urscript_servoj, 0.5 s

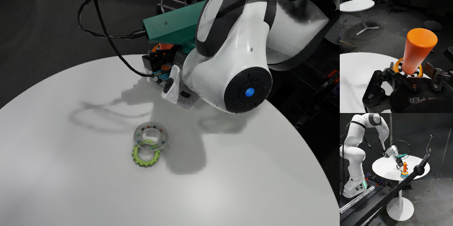R joints 3 29 -12 -125 -59 124 -31, 454 -252 96, -25 -76 -59, -95 31 0, 88. Camera 729 62 573, -30 -32 -90, -75 66 1
servoj([0.0457, 0.5134, -0.2151, -2.1758, -1.0374, 2.1634, -0.5472])
rq_move(0)

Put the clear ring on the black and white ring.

servoj([0.0583, 0.4962, -0.1842, -2.1659, -1.0090, 2.1196, -0.5542])
